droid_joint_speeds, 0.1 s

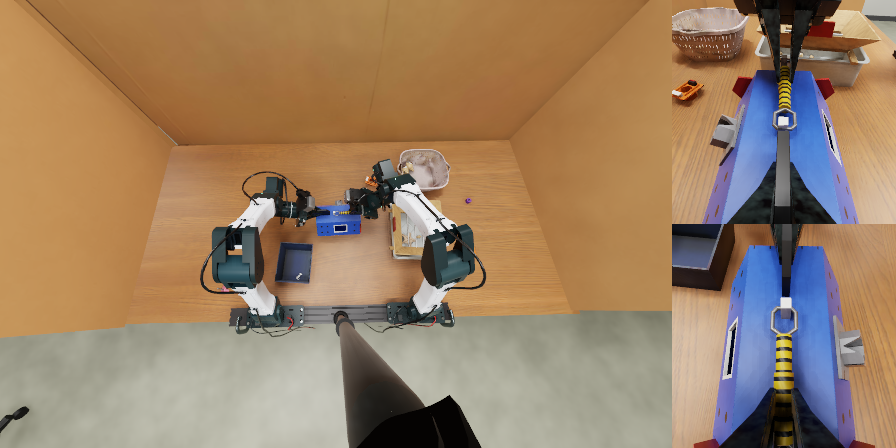R joints 17 110 83 -52 -41 -72, 350 -32 129, -3 67 -74, 100 4 0, 11. L joints -3 109 67 -38 69 79, 347 78 130, 3 -94 -34, -100 -3 1, 6. Camera 19 35 896, 35 -1 -94, -2 -100 0

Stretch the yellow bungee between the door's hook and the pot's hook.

[-0.01, 0.00, 0.01, -0.02, 0.00, -0.01, 1.00, 0.00, 0.00, 0.00, 0.00, 0.00, 0.00, 1.00]
